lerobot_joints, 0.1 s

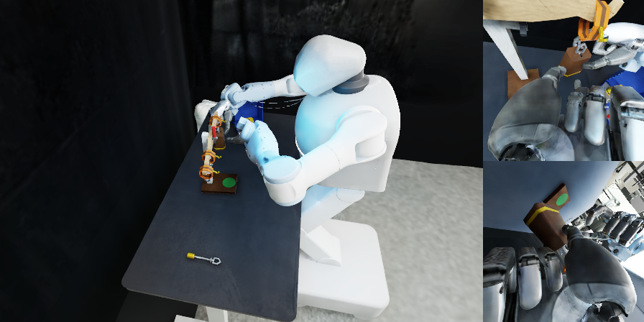R joints 55 -44 43 76 -104 25 21, 518 -141 165, -11 64 -76, -98 -18 -1, 46, tips -58 -66 200, -55 -121 201, -27 -76 98, -7 -80 92, 11 -87 83. L joints 84 -34 -4 107 137 -16 24, 448 -75 190, 86 -44 -26, -51 -77 -39, 33, tips -49 75 197, -48 117 197, -22 76 100, -3 78 94, 16 85 83. Camera 309 932 973, 7 -74 -67, -100 -10 0
{"right_j1.pos": 54.7, "right_j2.pos": -44.5, "right_j3.pos": 42.6, "right_j4.pos": 76.4, "right_j5.pos": -104.3, "right_j6.pos": 25.3, "right_j7.pos": 20.9, "right_grip.pos": 48, "right_thumb_x.pos": -57.6, "right_thumb_y.pos": -65.7, "right_thumb_z.pos": 199.9, "right_index_x.pos": -55.2, "right_index_y.pos": -121.3, "right_index_z.pos": 200.8, "right_middle_x.pos": -27.4, "right_middle_y.pos": -75.8, "right_middle_z.pos": 98.3, "right_ring_x.pos": -7.0, "right_ring_y.pos": -79.7, "right_ring_z.pos": 92.4, "right_little_x.pos": 10.6, "right_little_y.pos": -87.4, "right_little_z.pos": 83.4, "left_j1.pos": 84.3, "left_j2.pos": -34.3, "left_j3.pos": -4.2, "left_j4.pos": 106.7, "left_j5.pos": 136.8, "left_j6.pos": -15.8, "left_j7.pos": 23.7, "left_grip.pos": 34, "left_thumb_x.pos": -49.1, "left_thumb_y.pos": 75.3, "left_thumb_z.pos": 197.4, "left_index_x.pos": -47.8, "left_index_y.pos": 116.8, "left_index_z.pos": 197.3, "left_middle_x.pos": -22.1, "left_middle_y.pos": 76.0, "left_middle_z.pos": 99.8, "left_ring_x.pos": -2.7, "left_ring_y.pos": 77.8, "left_ring_z.pos": 94.4, "left_little_x.pos": 15.7, "left_little_y.pos": 84.7, "left_little_z.pos": 83.5}

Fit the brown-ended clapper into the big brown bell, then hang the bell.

{"right_j1.pos": 55.9, "right_j2.pos": -43.1, "right_j3.pos": 42.0, "right_j4.pos": 73.9, "right_j5.pos": -105.1, "right_j6.pos": 25.3, "right_j7.pos": 22.0, "right_grip.pos": 0, "right_thumb_x.pos": -57.7, "right_thumb_y.pos": -65.5, "right_thumb_z.pos": 199.9, "right_index_x.pos": -55.1, "right_index_y.pos": -121.2, "right_index_z.pos": 200.8, "right_middle_x.pos": -27.4, "right_middle_y.pos": -75.8, "right_middle_z.pos": 98.3, "right_ring_x.pos": -7.0, "right_ring_y.pos": -79.7, "right_ring_z.pos": 92.3, "right_little_x.pos": 10.6, "right_little_y.pos": -87.4, "right_little_z.pos": 83.4, "left_j1.pos": 84.3, "left_j2.pos": -34.3, "left_j3.pos": -4.2, "left_j4.pos": 106.7, "left_j5.pos": 136.8, "left_j6.pos": -15.8, "left_j7.pos": 23.7, "left_grip.pos": 37, "left_thumb_x.pos": -49.0, "left_thumb_y.pos": 75.5, "left_thumb_z.pos": 197.4, "left_index_x.pos": -47.7, "left_index_y.pos": 116.7, "left_index_z.pos": 197.2, "left_middle_x.pos": -22.1, "left_middle_y.pos": 76.0, "left_middle_z.pos": 99.8, "left_ring_x.pos": -2.7, "left_ring_y.pos": 77.8, "left_ring_z.pos": 94.4, "left_little_x.pos": 15.7, "left_little_y.pos": 84.8, "left_little_z.pos": 83.4}
